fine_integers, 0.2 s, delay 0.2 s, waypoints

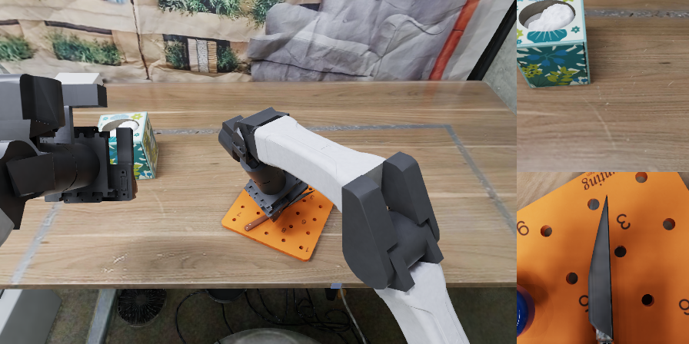R 421 -8 32, 26 -31 -91, -84 -54 -6, 42. L 336 248 217, 75 -1 -66, -2 -100 0, 72. Camera -14 25 611, 69 -2 -72, -4 -100 -1
42066,-801,3196,25676,-14276,5808,4168,33602,24847,21731,28605,-294,12843,7239

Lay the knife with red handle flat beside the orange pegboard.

42308,-688,2359,25583,-14359,5748,4214,33598,24849,21718,28609,-295,12837,7239
